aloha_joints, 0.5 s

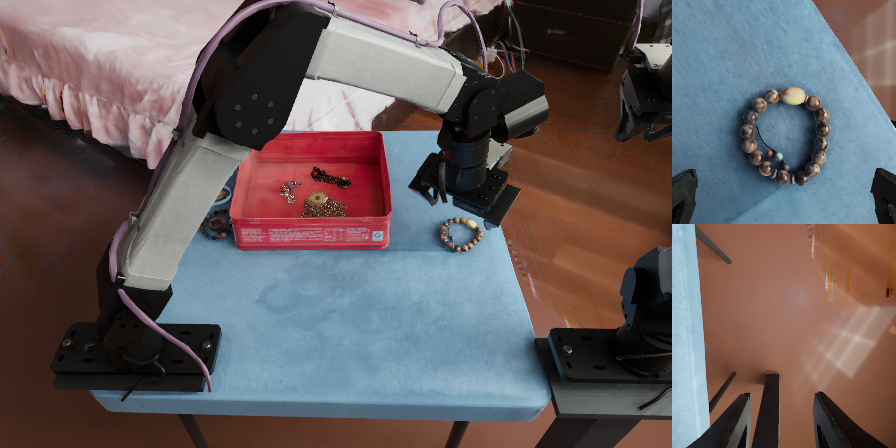R joints -10 67 63 -66 -3 -10, 243 -345 193, 32 0 -95, -1 -100 0, 33. L joints -66 128 102 -49 -9 -29, 226 -128 65, 25 -18 -95, -58 -81 0, 89. Camera -314 47 557, 72 3 -70, 2 -100 -1
[-1.147, 2.226, 1.777, -0.849, -0.148, -0.502, 0.99, -0.180, 1.177, 1.092, -1.161, -0.059, -0.169, 0.36]

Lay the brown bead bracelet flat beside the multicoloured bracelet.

[-1.145, 2.255, 1.750, -0.769, -0.169, -0.506, 1.00, -0.180, 1.177, 1.092, -1.161, -0.059, -0.169, 0.36]
